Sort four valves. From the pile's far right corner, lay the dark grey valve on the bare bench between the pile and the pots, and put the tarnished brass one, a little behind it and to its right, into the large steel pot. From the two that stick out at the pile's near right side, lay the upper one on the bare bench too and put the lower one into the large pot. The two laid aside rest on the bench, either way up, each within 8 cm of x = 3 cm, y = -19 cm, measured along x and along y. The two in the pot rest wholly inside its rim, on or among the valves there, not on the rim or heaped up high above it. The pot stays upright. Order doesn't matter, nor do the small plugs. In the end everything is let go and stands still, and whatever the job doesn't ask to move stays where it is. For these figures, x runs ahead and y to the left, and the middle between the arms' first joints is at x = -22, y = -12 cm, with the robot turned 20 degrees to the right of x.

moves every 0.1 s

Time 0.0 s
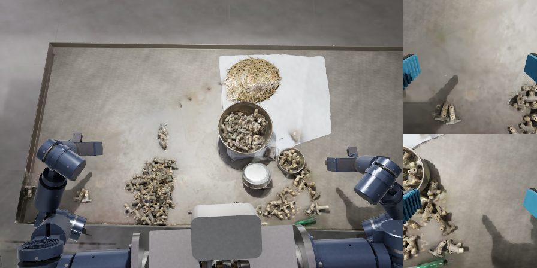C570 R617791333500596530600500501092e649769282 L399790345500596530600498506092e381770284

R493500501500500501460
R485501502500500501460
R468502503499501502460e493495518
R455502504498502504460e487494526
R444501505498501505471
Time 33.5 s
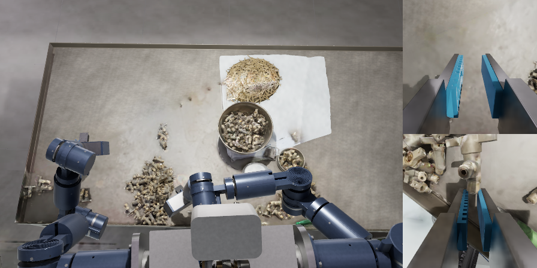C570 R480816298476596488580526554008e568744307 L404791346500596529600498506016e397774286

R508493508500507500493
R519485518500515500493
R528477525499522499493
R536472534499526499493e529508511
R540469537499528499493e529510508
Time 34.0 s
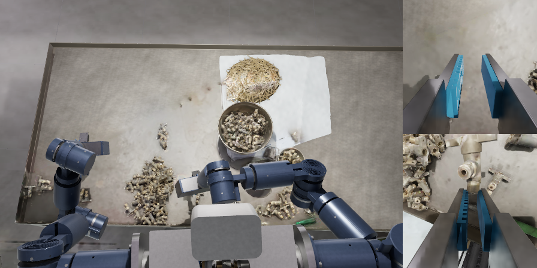C570 R490806309475597495593526526008e577745312 L404791346500596529600498506016e397774286

R543471538499530499493
R543473539499531499493
R542478538499531498493
R540481536499531498493e514507500
R538485534499531499493e509511496
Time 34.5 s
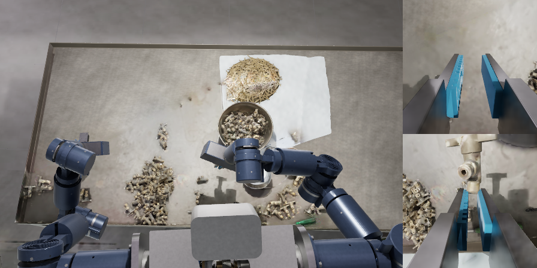C570 R513793332479597508591522464008e590748316 L404791346500596529600498506016e397774286

R537490532499532499493
R536494532499531498493
R536497532499529498493
R540502535499529499493e510507498
R544506539499530499493e511508497
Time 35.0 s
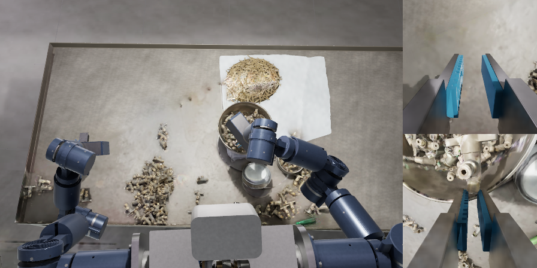C570 R532791351488598515557519420008e595751316 L404791346500596529600498506016e397774286

R537516532499524499493
R529523525499518499493
R518531514499510499493
R509535507
R504527503
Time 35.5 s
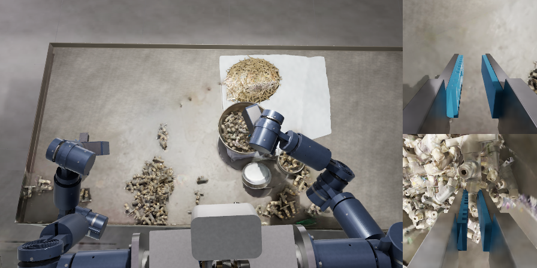C570 R543805360494599516538517409008e600755314 L404791346500596529600498506016e397774286

R502517502e501510492
R501512501e499508493
R501510500
R500505499
hold
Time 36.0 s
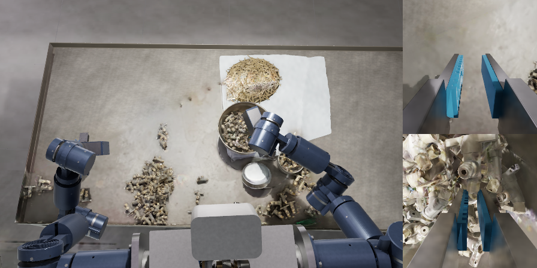C570 R544810361494599516537517409008e601758311 L404791346500596529600498506016e397774286

hold
hold
hold
R500500500500500500514
R500500500500500500510
hold
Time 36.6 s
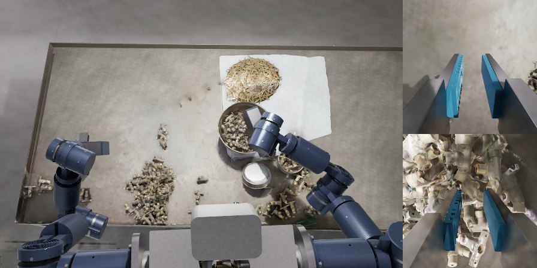C570 R544810361494599516537517409019e601758311 L404791346500596529600498506016e397774286

hold
hold
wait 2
R500494500
R500488500
R500475500
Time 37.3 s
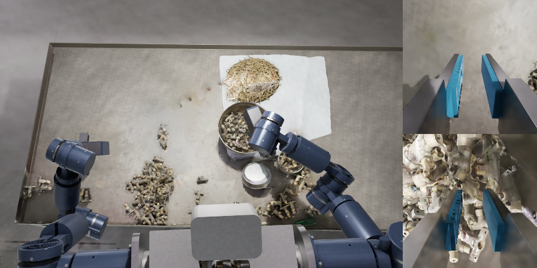C570 R545808361494599516538517409019e601757312 L404791346500596529600498506016e397774286

R500463500
R507458492501500501537
R514458484500500501537
R521469478500499500520
R524478475
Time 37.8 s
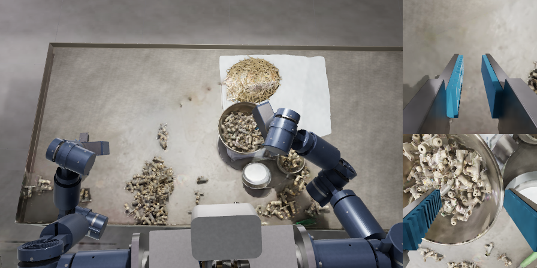C570 R551787354493598517538518410056e602753316 L404791346500596529600498506016e397774286

R518488480
R511494488
R505497495
R502499499
hold
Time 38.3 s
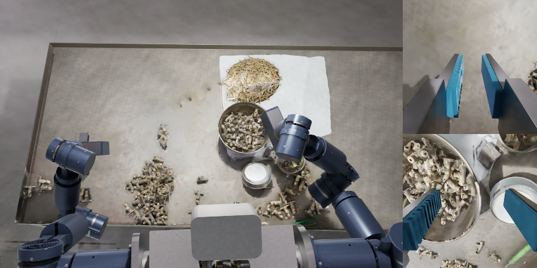C570 R555784350493598517539518410056e604755315 L404791346500596529600498506016e397774286

hold
hold
hold
hold
hold
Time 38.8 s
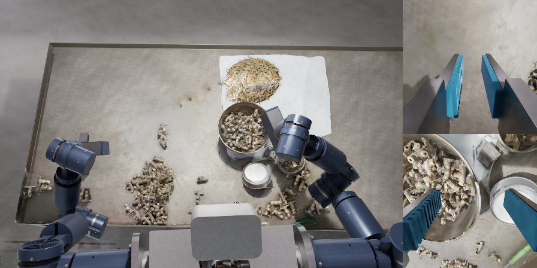C570 R555784350493598517539518410056e604755315 L404791346500596529600498506016e397774286

hold
hold
hold
hold
hold
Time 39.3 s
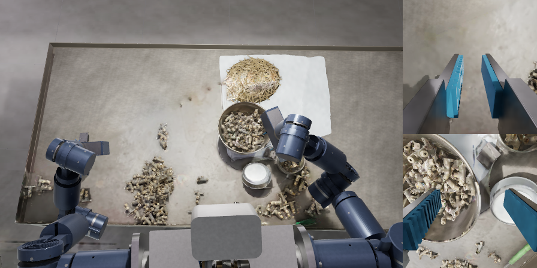C570 R555784350493598517539518410056e604755315 L404791346500596529600498506016e397774286

done
